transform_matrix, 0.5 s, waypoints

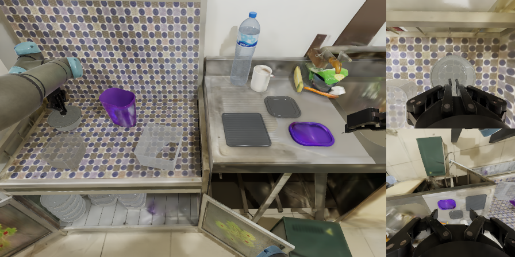R 383 -362 422, 48 2 -87, -1 100 2, 88. L 642 703 84, -1 -1 -100, 99 16 -1, 12. Camera 3 -8 773, 67 9 -73, 15 -99 2
right matrix: -0.875 -0.007 0.485 0.383 0.002 1.000 0.019 -0.362 -0.485 0.018 -0.874 0.422; gripper: 0.088
left matrix: -0.165 0.986 -0.007 0.642 0.986 0.164 -0.008 0.703 -0.006 -0.008 -1.000 0.084; gripper: 0.012

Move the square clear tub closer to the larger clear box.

left matrix: -0.037 0.989 -0.142 0.523 0.999 0.036 -0.005 0.596 0.001 -0.142 -0.990 0.116; gripper: 0.030
